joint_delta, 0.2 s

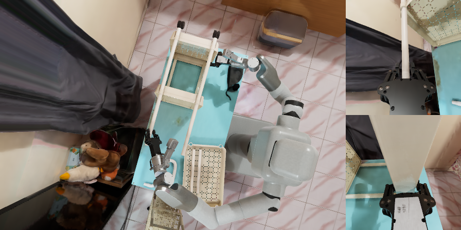R joints -17 19 37 -117 17 42 28, 434 -446 164, 93 -1 -37, -1 -100 0, 48. L joints -84 32 60 -64 -18 2 -58, 635 58 393, 47 -76 -46, -72 -1 -70, 29. Camera 532 -1 1648, 2 -4 -100, -96 -26 -1

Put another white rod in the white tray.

R500500500500500500500456 L502494502507500499502475
